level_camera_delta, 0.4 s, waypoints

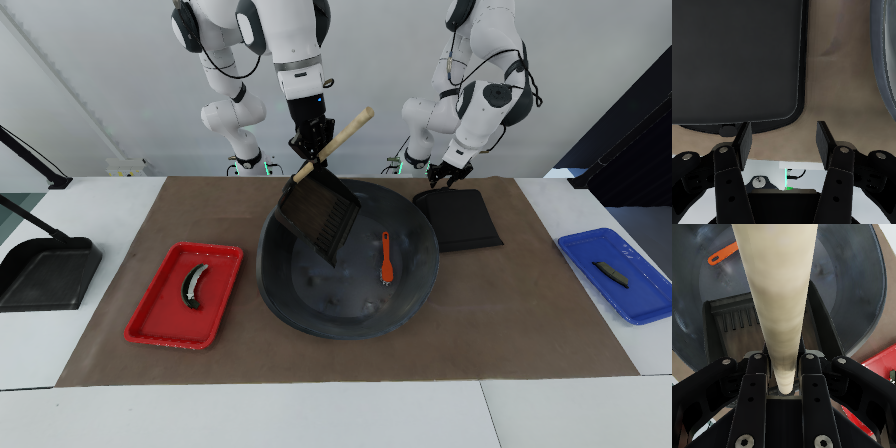R -27 396 462, 19 96 -21, -58 -7 -81, 21. L 396 629 636, -1 99 11, -100 0 -10, 60. Camera 803, 2 81 58, 100 -3 0

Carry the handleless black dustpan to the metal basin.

R517448498499511514480 L548512549498497500499
